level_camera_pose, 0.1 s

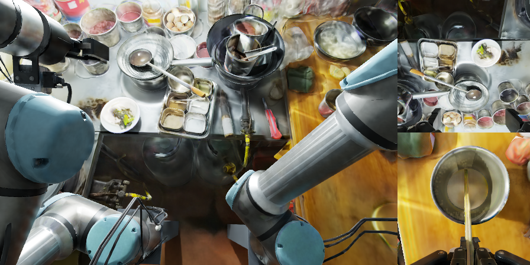R 579 808 399, 0 100 -1, 98 0 -20, 10. L -253 388 334, 1 89 46, -100 -1 5, 87. Camera 988, -1 93 38, 100 1 0
R645702350500600499598500480010 L437597333501589546400499505087

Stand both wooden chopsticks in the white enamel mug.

R645702350500600499598499480000
